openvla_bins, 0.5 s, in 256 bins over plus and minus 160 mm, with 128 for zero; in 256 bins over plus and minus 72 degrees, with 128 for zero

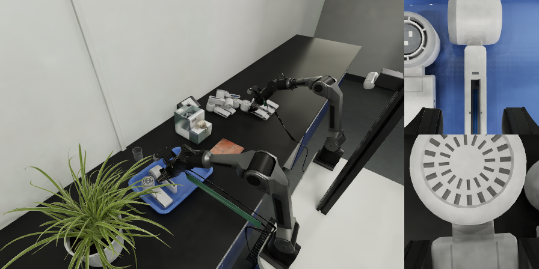R 308 -158 1369, -39 47 79, 63 -49 60, 44. L -138 168 939, -38 40 83, 69 -47 54, 35. Camera 842, 0 -77 -64

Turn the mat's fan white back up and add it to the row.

128 128 128 128 128 128 0 115 138 155 130 128 125 93
